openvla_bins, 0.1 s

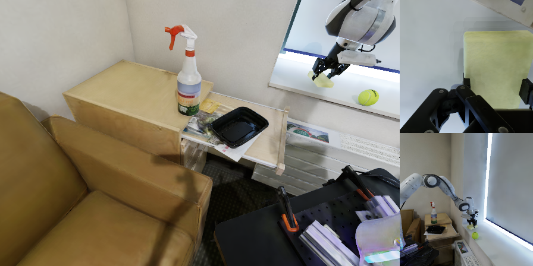R 550 -247 885, -10 57 82, -99 -8 -7, 58. Camera 482, 7 -72 -69

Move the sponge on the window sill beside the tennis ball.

140 129 127 127 137 137 52
